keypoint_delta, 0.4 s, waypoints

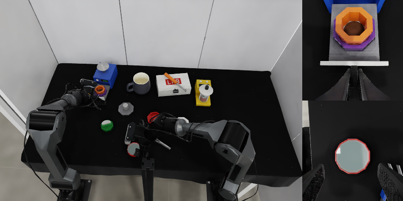R -55 905 410, -41 91 5, 12 0 99, 74. L -276 933 659, 10 86 50, 98 0 -20, 8. Camera 961, 0 81 58, 100 0 0

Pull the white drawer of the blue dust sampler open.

R500500500499500496501500504 L500500498513500495485500500
